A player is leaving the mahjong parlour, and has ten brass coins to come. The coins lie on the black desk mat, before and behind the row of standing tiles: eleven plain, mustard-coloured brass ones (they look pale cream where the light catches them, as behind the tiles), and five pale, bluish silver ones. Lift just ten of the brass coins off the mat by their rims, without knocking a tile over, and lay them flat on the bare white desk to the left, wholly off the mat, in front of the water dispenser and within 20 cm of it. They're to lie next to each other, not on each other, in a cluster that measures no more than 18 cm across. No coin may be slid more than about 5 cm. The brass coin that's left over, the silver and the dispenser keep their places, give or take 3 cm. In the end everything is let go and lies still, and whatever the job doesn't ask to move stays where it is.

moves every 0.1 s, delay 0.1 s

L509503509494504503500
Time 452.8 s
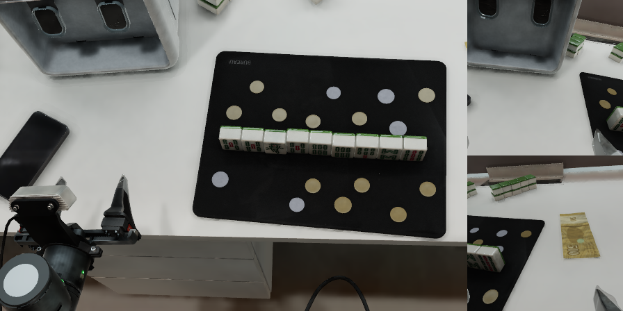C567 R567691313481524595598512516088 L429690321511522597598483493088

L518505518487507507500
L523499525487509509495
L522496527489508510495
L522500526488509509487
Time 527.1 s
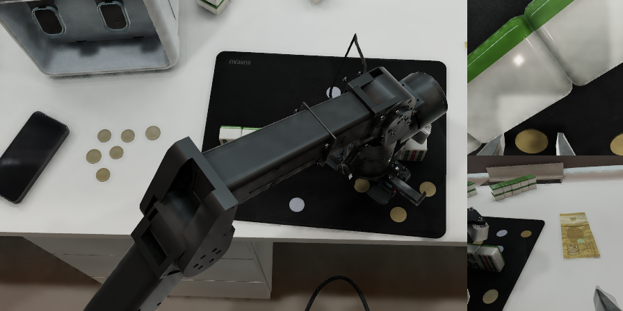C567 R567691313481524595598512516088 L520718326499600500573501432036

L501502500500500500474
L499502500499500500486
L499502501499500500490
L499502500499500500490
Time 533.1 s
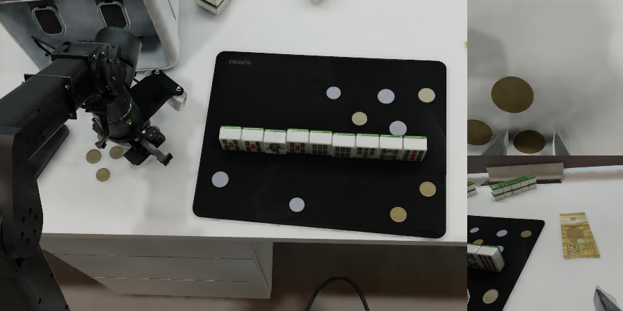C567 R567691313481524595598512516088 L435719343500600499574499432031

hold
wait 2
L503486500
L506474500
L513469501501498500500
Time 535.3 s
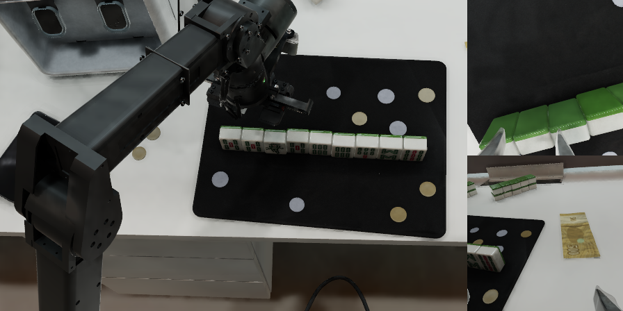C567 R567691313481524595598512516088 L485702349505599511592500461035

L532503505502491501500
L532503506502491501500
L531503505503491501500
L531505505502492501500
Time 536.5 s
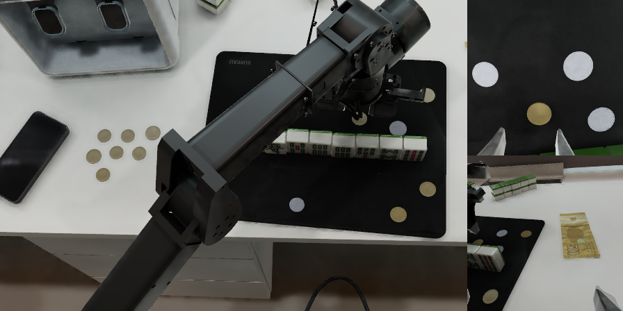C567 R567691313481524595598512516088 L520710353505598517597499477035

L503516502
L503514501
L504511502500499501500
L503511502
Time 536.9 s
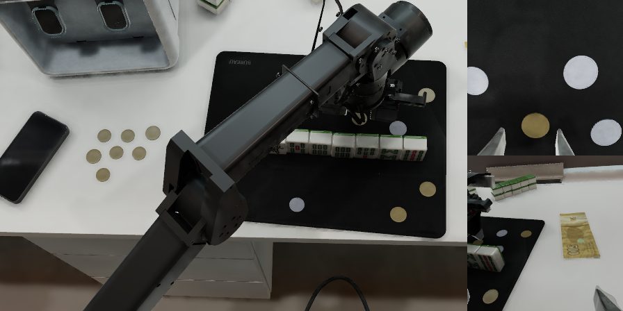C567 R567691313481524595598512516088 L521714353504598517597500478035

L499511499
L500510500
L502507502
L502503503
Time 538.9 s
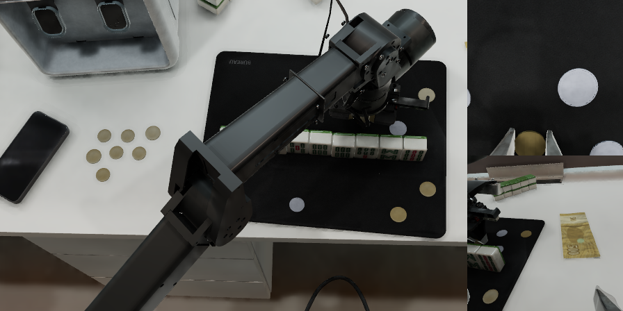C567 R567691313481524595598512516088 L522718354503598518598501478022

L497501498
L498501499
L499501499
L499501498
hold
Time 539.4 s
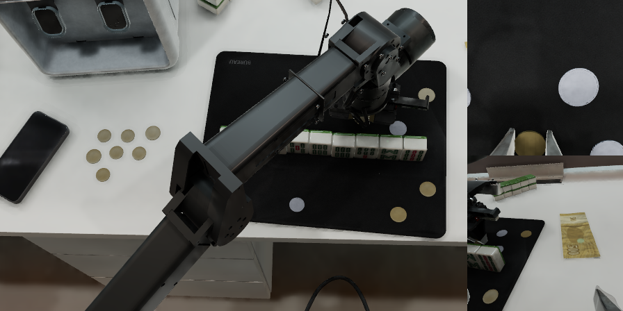C567 R567691313481524595598512516088 L522718354503598517598500478022

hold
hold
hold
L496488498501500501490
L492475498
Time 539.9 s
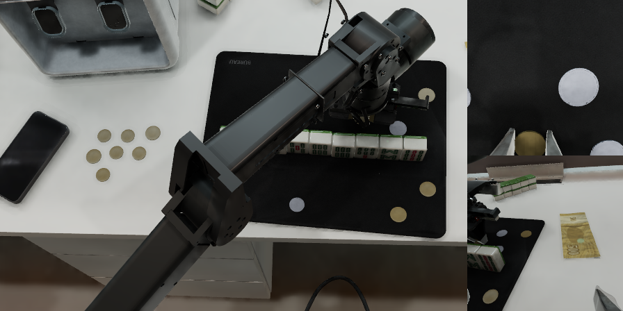C567 R567691313481524595598512516088 L522718353503598517598501478022

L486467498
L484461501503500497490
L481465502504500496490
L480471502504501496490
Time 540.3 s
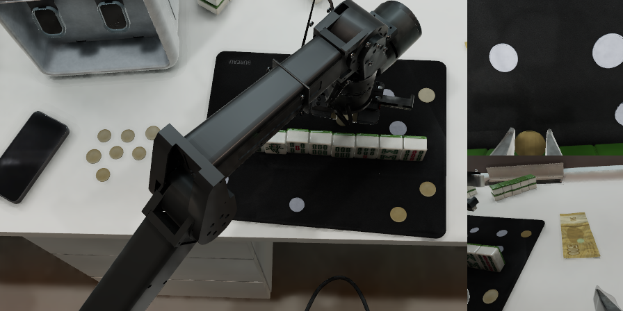C567 R567691313481524595598512516088 L513710350499599513598504479022

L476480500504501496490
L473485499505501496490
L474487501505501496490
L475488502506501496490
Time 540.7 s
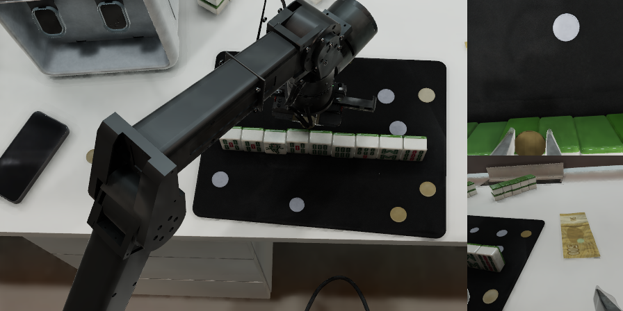C567 R567691313481524595598512516088 L502706347498599512598504479022

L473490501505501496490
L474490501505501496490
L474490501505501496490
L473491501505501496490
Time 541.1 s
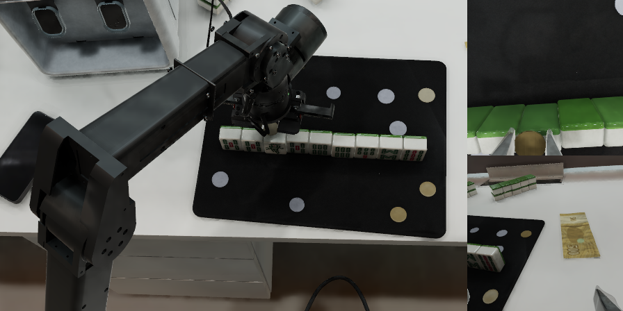C567 R567691313481524595598512516088 L487705344499599513598503479022

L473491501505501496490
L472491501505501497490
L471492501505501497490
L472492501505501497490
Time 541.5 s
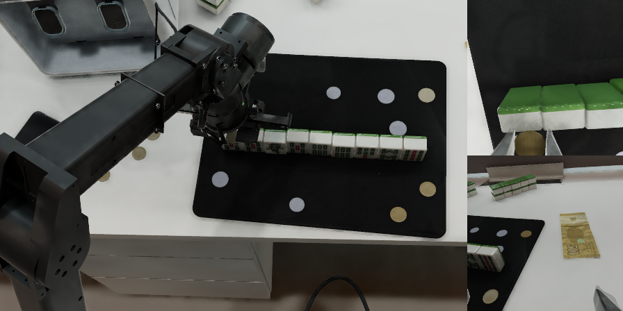C567 R567691313481524595598512516088 L473704341500599513598502479022

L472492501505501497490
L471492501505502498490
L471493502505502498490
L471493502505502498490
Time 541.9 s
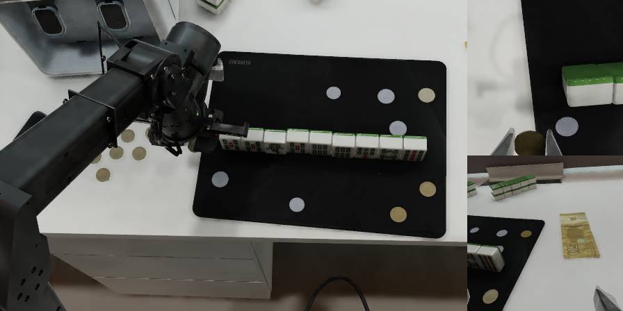C567 R567691313481524595598512516088 L459704339501599513598502480022

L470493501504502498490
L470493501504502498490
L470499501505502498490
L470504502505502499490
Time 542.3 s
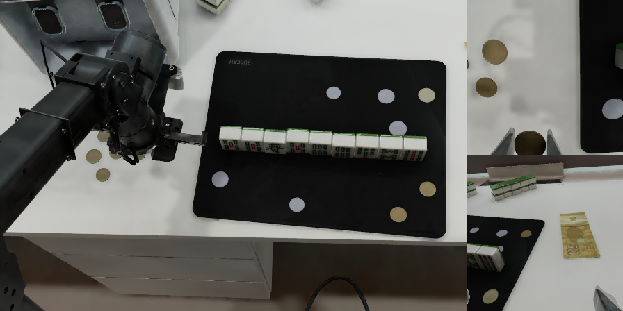C567 R567691313481524595598512516088 L445704336502599513598501479022

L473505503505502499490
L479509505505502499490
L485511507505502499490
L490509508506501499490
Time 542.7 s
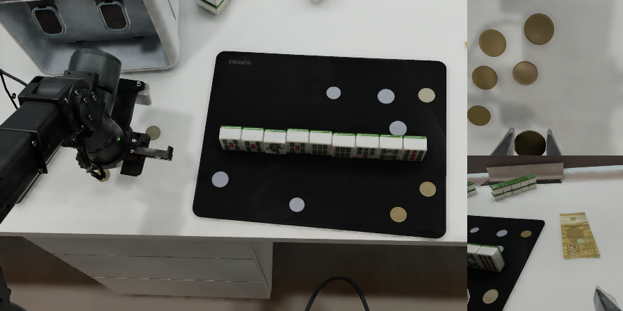C567 R567691313481524595598512516088 L434709333502599512598500479022

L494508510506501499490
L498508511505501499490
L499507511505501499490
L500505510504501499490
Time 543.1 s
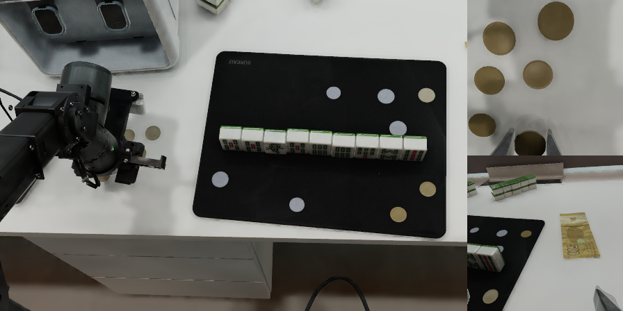C567 R567691313481524595598512516088 L432714333503599513598500479022

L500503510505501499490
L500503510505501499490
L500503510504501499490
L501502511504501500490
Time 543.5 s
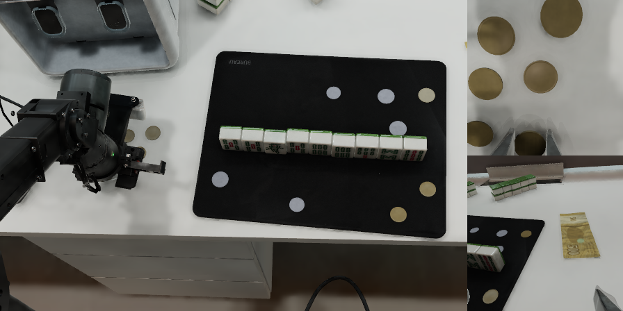C567 R567691313481524595598512516088 L431717332503599513598500479022

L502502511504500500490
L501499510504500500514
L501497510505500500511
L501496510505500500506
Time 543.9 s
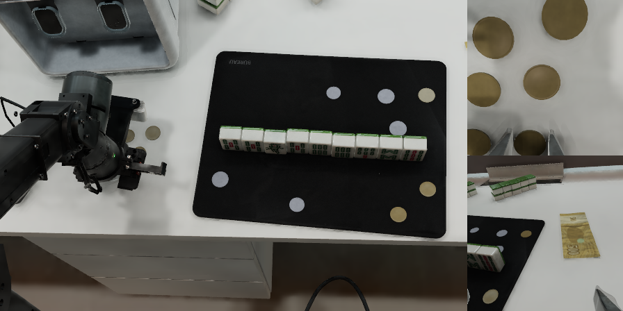C567 R567691313481524595598512516088 L431719333504599513598499478028

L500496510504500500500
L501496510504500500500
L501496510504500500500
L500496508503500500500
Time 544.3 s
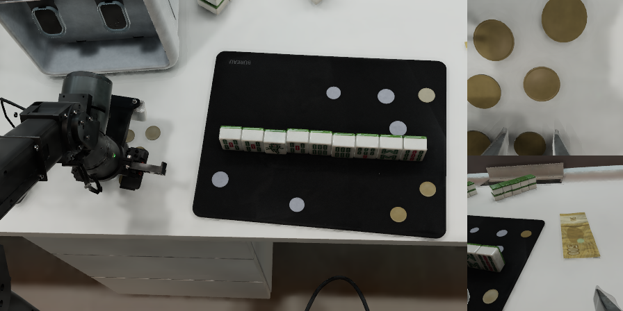C567 R567691313481524595598512516088 L431719333504599515598500478031

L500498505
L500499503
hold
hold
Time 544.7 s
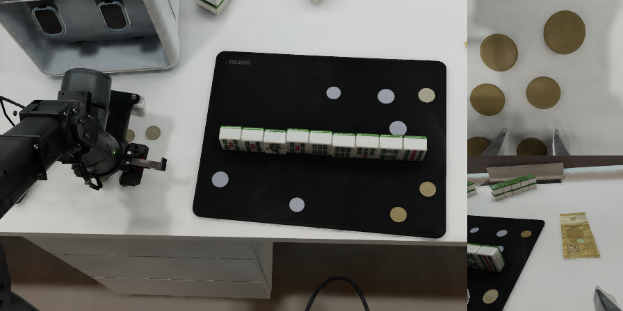C567 R567691313481524595598512516088 L431718335504599516598500478031

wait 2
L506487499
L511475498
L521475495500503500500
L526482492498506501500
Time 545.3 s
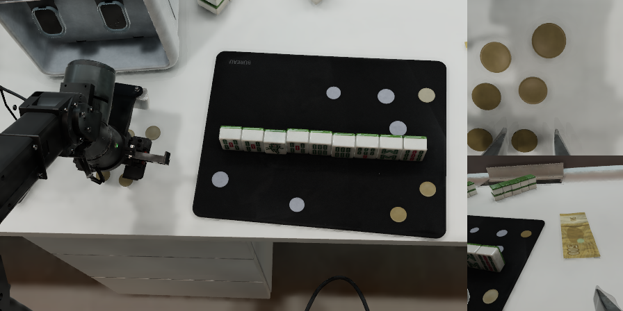C567 R567691313481524595598512516088 L433714336504598517597500478031

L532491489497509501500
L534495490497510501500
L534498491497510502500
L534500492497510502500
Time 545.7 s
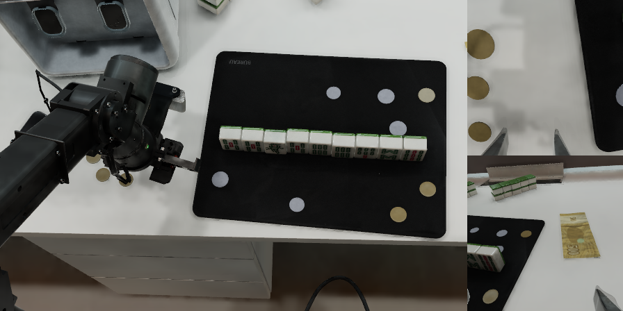C567 R567691313481524595598512516088 L447709332505599515594501465031

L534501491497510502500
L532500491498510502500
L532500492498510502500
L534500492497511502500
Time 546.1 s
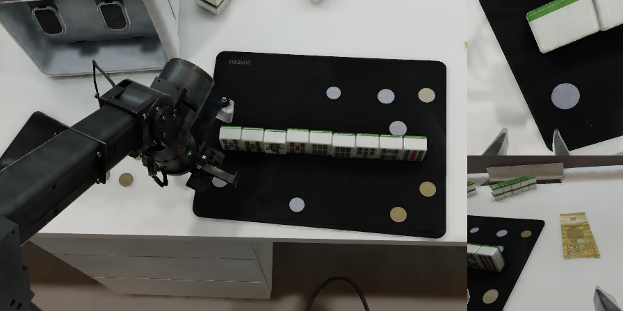C567 R567691313481524595598512516088 L461709330505599512587502451031

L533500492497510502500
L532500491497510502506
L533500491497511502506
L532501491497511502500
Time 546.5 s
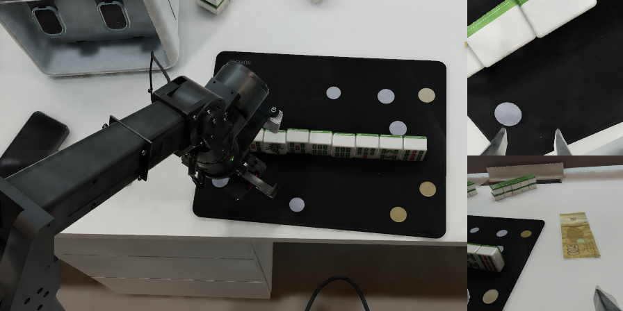C567 R567691313481524595598512516088 L475709327505600509579502439035

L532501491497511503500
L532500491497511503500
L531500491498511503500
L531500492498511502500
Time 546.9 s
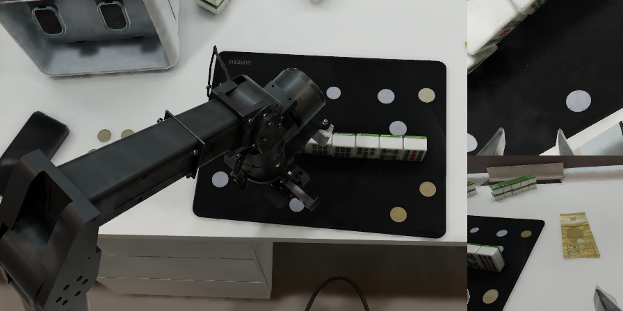C567 R567691313481524595598512516088 L488709324503600506569502428036

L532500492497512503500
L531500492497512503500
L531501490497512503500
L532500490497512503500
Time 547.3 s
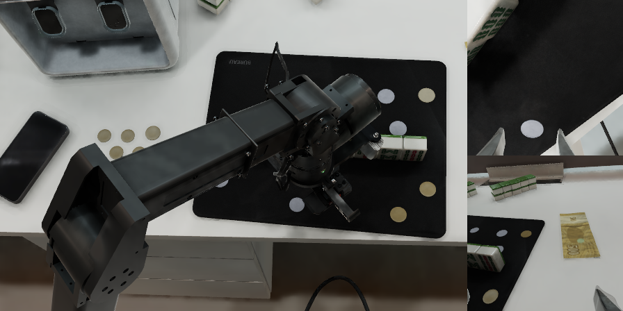C567 R567691313481524595598512516088 L502709322502600503557502418036

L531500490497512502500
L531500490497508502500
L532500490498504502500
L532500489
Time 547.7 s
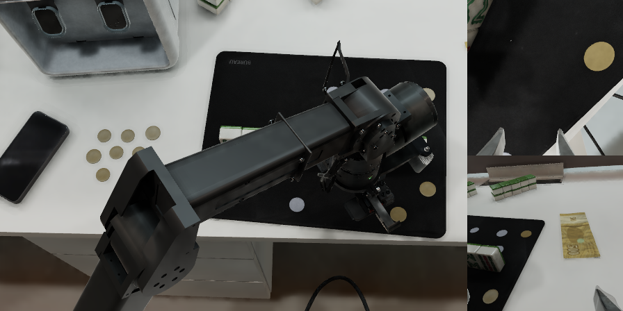C567 R567691313481524595598512516088 L516710320500600502547501412036

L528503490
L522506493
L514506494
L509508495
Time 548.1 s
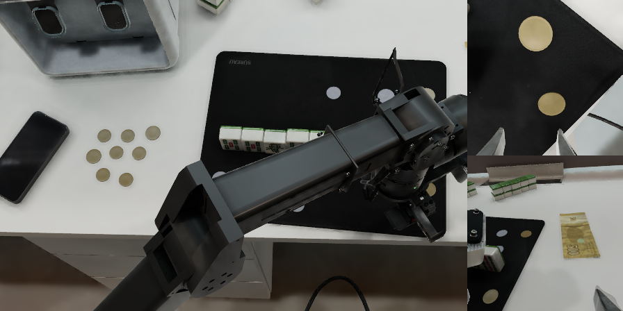C567 R567691313481524595598512516088 L528712317500600501545501411036

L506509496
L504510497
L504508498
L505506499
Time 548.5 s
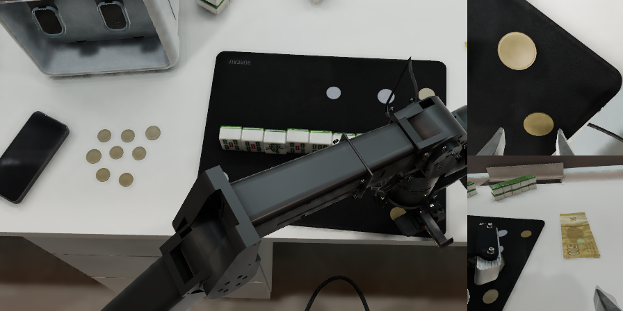C567 R567691313481524595598512516088 L530715316499600501546501411036

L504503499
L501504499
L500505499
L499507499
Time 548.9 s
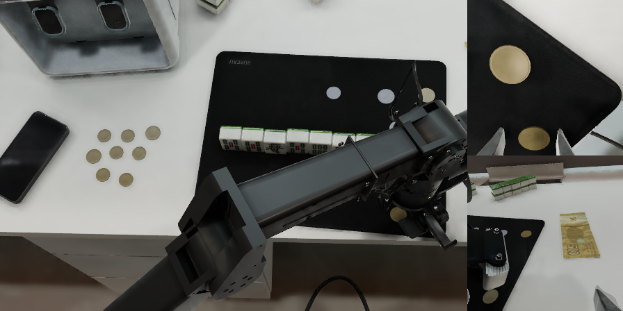C567 R567691313481524595598512516088 L532717316499600501546501411036

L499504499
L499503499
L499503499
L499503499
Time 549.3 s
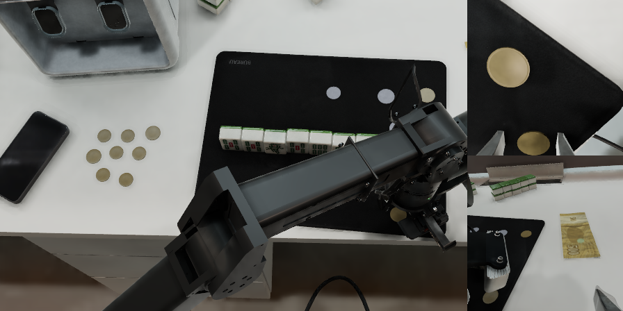C567 R567691313481524595598512516088 L532718316499600501546501411036

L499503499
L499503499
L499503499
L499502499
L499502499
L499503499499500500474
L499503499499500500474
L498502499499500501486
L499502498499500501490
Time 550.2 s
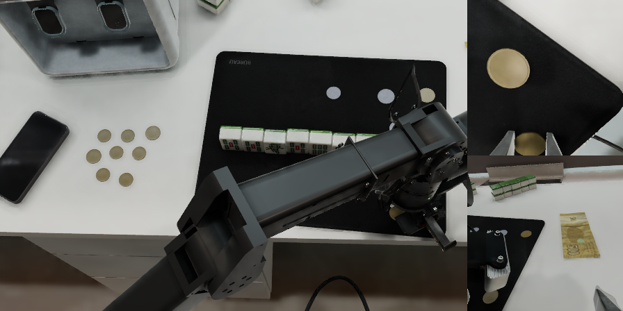C567 R567691313481524595598512516088 L532718316500600501546501411022

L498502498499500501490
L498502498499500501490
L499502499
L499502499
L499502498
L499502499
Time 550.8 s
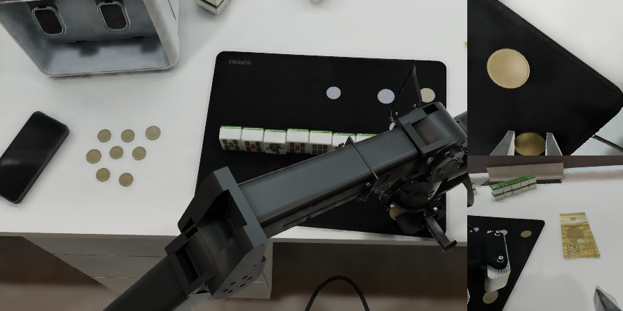C567 R567691313481524595598512516088 L532718316500600501546501411022

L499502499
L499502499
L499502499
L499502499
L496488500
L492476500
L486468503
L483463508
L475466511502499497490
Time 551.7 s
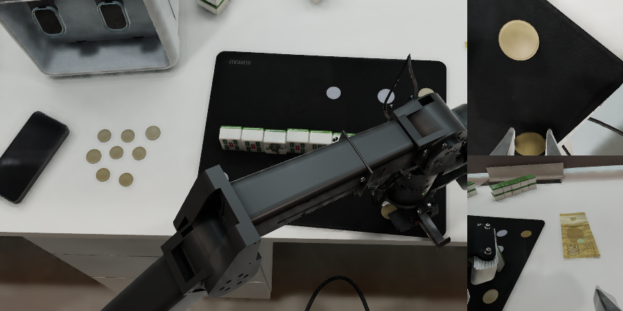C567 R567691313481524595598512516088 L528713316497600499546500411022

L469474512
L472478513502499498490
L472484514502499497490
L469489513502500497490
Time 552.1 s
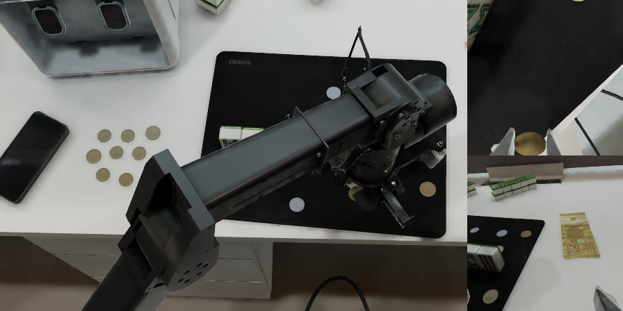C567 R567691313481524595598512516088 L516706320497600498549500413022

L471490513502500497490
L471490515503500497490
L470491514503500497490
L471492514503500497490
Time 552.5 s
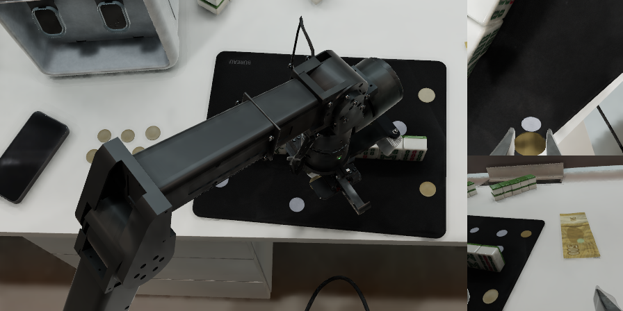C567 R567691313481524595598512516088 L504705323497600498550499413022

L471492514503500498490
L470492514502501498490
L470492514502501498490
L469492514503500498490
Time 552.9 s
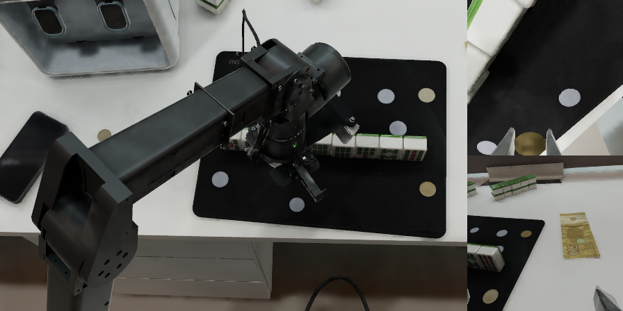C567 R567691313481524595598512516088 L490705328497600497551499414022

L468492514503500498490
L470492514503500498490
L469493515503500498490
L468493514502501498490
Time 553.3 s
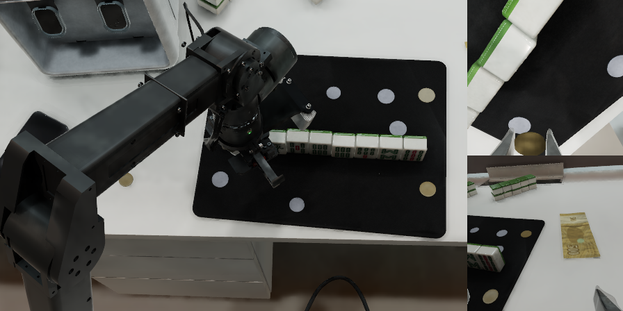C567 R567691313481524595598512516088 L476705333498600498553499415022

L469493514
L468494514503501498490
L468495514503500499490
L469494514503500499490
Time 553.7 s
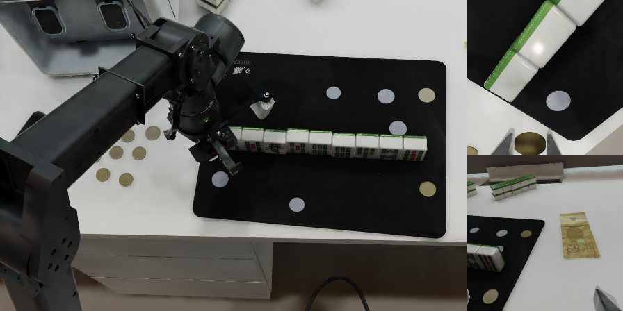C567 R567691313481524595598512516088 L463705337499600497554498416022

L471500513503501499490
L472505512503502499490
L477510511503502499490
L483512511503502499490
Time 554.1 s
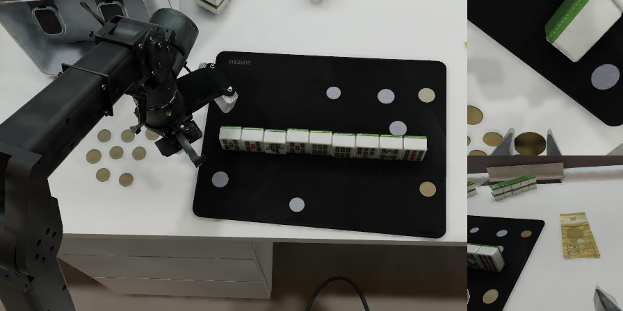C567 R567691313481524595598512516088 L451708341499600497555498416022

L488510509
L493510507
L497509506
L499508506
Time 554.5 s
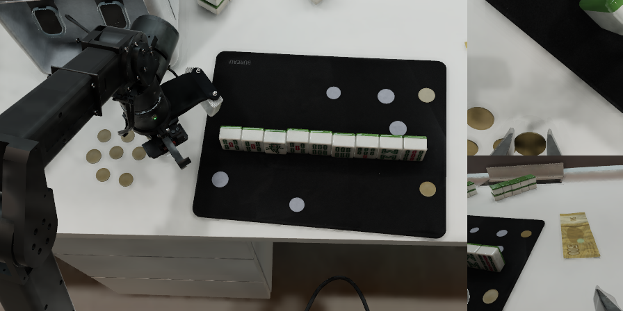C567 R567691313481524595598512516088 L446713343500600498554498416022

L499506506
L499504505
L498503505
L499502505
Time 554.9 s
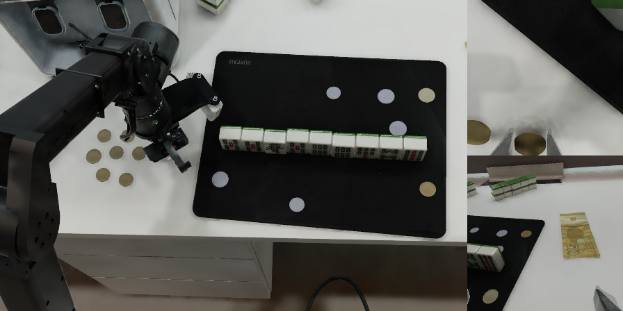C567 R567691313481524595598512516088 L446717343500600498554498416022

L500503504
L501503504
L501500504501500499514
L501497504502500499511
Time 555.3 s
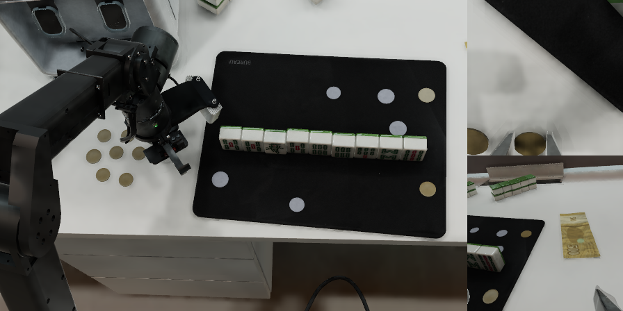C567 R567691313481524595598512516088 L445719343500600498554498416023

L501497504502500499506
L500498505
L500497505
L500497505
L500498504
